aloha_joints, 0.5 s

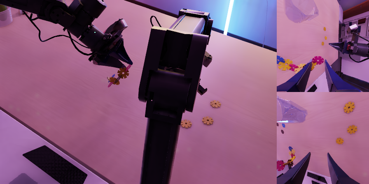R joints 21 99 83 -54 -11 31, 348 -131 118, 17 31 -94, -13 -93 -33, 45. L joints -33 89 62 -17 23 -50, 313 4 150, 31 -70 -64, -3 -68 73, 31. Camera -268 -476 707, 60 45 -66, 60 -80 0
[-0.579, 1.546, 1.085, -0.298, 0.407, -0.869, 0.36, 0.361, 1.729, 1.442, -0.951, -0.197, 0.540, 0.51]

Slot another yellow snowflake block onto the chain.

[-0.601, 1.506, 1.022, -0.249, 0.392, -0.555, 0.00, 0.309, 1.937, 1.522, -1.110, 0.028, 0.448, 0.52]
